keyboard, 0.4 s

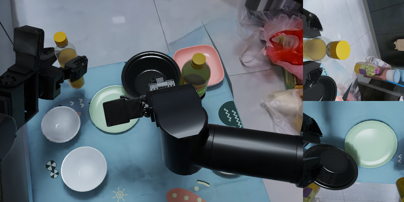R 16 836 397, -8 89 46, -20 -46 86, 28. L -194 744 462, 24 58 78, 96 -1 -29, 41. Camera 921, 0 91 42, 100 0 0

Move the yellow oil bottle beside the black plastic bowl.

R> r1 L> r3 x41
